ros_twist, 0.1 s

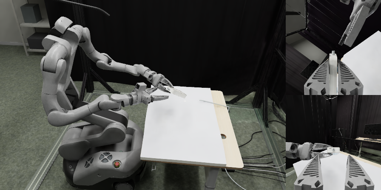R 437 -42 218, 78 60 -17, 61 -79 0, 108. L 496 27 204, 61 -79 0, -47 -37 -80, 33. Base. Camera 401 -1326 1075, -5 82 -56, 100 7 0

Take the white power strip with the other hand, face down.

right_twist: {linear: {x: 0.000, y: 0.000, z: 0.000}, angular: {x: 0.00, y: 0.00, z: 0.00}}
right_gripper: {position: 0.110}
left_twist: {linear: {x: 0.002, y: -0.004, z: -0.011}, angular: {x: -1.08, y: 1.43, z: 0.01}}
left_gripper: {position: 0.000}
cmd_vel: {linear: {x: 0.000, y: 0.000}, angular: {z: 0.00}}
